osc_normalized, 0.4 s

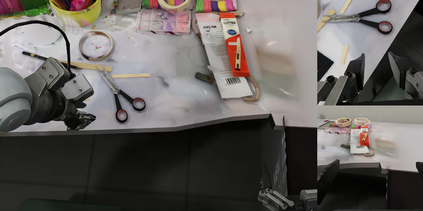R 416 -218 146, 95 13 -28, 13 -99 1, 100. L 515 194 85, 35 -26 -90, -72 -69 -8, 32. Camera 105 7 972, 44 4 -90, 8 -100 0

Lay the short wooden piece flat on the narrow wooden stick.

[0.000, 0.000, 0.000, 0.000, 0.000, 0.000, -1.00, 0.165, 0.040, -0.151, 0.210, 0.288, -0.208, 0.50]
